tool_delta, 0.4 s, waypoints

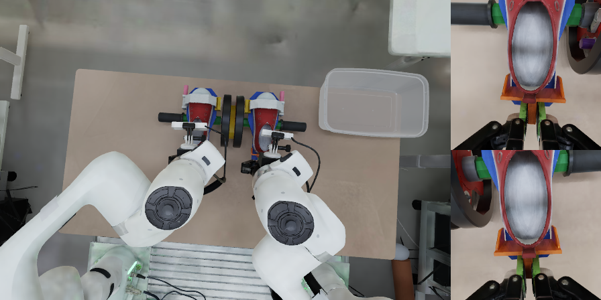R 109 676 -2, 3 96 27, 100 -1 -9, 10. L -84 674 14, 3 97 24, 100 -1 -7, 9. Camera 819, 0 100 5, 100 0 0

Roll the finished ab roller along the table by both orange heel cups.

R521499508500501499490 L521502507500501500491
